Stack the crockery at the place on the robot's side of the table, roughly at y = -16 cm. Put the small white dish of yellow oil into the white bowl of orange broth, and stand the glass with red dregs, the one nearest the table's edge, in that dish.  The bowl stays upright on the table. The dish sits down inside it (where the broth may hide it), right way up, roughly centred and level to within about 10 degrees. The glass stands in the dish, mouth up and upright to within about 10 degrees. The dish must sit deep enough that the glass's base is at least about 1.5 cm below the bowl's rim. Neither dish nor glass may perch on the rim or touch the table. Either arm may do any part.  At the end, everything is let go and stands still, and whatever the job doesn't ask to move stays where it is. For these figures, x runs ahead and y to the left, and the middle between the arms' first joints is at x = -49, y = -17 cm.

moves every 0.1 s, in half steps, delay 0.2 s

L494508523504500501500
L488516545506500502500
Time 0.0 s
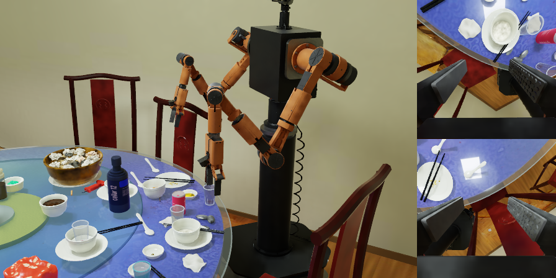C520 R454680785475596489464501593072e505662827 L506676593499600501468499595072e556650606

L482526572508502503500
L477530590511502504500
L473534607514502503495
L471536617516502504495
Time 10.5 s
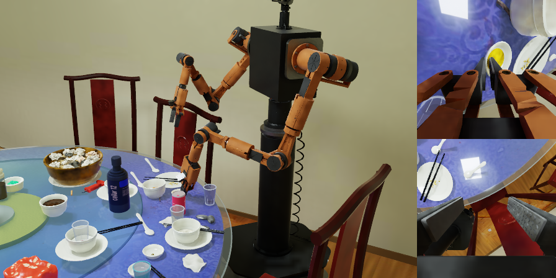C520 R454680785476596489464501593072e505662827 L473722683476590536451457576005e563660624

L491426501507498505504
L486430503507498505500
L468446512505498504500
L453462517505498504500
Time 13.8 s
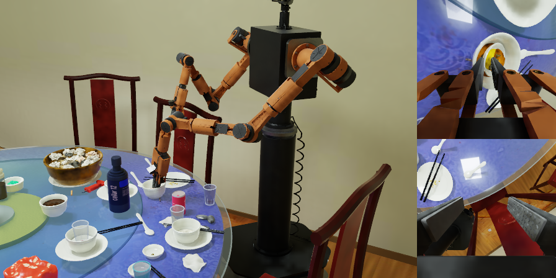C520 R454680785476596489464501593072e505662827 L444716683480593530446464576013e532634630

L507474492
L509456488497508503500
L510442485496516505500
L513444488494530511510
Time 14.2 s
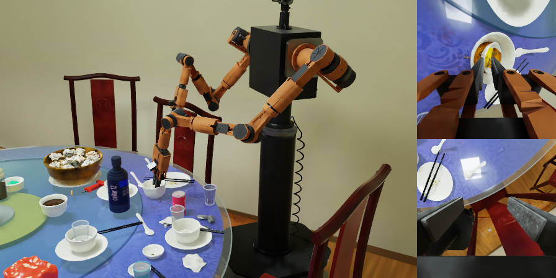C520 R454680785476596489464501593072e505662827 L445711683480593530449464578013e533634627

L517454489491542514510
L543472486491546514514
L566480484490548515509
L573490482488550515513
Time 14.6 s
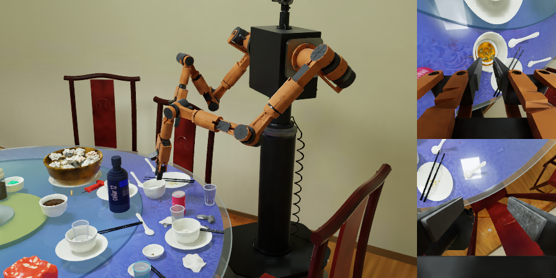C520 R454680785476596489464501593072e505662827 L449699681479593531477465591023e535634619

L573498482488552515510e547544471
L573502482489556517515e554552480
L576506484489558517510
L584512480487558519516
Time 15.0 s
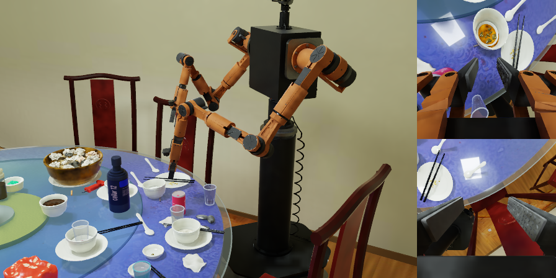C520 R454680785476596489464501593072e505662827 L465698677480593531520473594038e543640609

L589514480487558519512e561538467
L595516480487558517518e570548477
L597518480487556517512
L587520479490548515514
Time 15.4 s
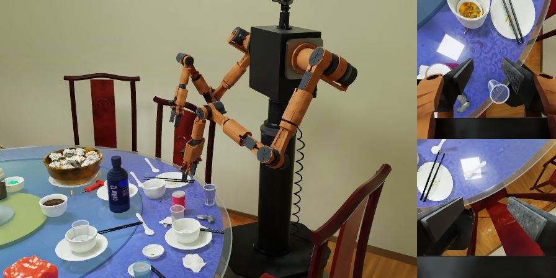C520 R454680785476596489464501593072e505662827 L483700674481593531563487577055e555647601

L577518482491540512508e565534486
L558514487493528506509e557542513
L545512493496520505506
L521506495499510504500
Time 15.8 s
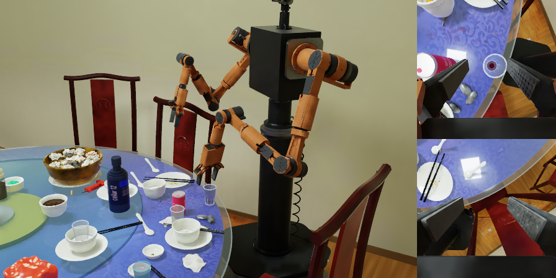C520 R454680785476596489464501593072e505662827 L501705670483594530584498554068e567653596

L508502496e512510509
Le506510513
hold
hold
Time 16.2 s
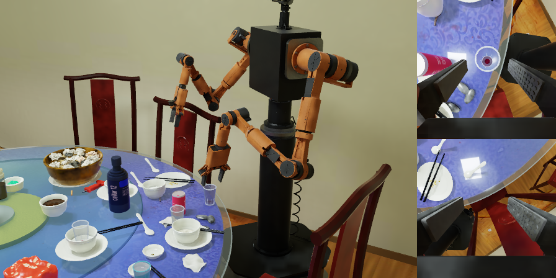C520 R454680785476596489464501593072e505662827 L503705669482594530587500550070e571656596

hold
L493518506
L488536515
L490538515e514530548
L493534512e520534554
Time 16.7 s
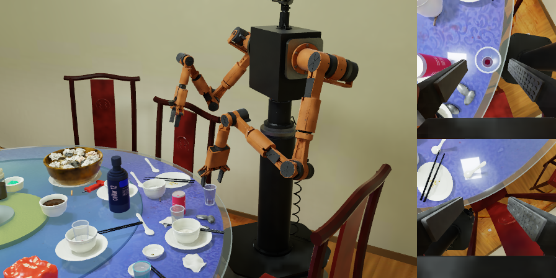C520 R454680785476596489464501593072e505662827 L501708670482594530586500550070e573658599

L497528509
L497518508
L498510506e508514531
L499508504e508516535
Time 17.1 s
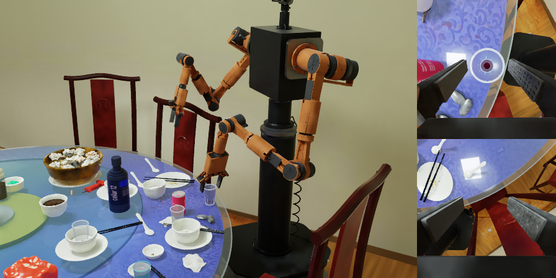C520 R454680785476596489464501593072e505662827 L501714672482594531587500550070e576662606

L501504503499500497495
L499502502498500499495
L499500502500500500495
L500500500500500500491
